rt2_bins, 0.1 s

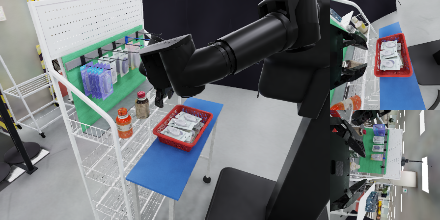R 340 -233 278, 99 15 7, 14 -99 9, 89. L 420 75 96, 16 -37 -91, 20 92 -34, 54. Camera 50 872 618, 36 -76 -54, -91 -42 0

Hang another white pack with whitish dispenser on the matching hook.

0 128 128 128 128 128 128 0 124 117 121 139 129 127 98
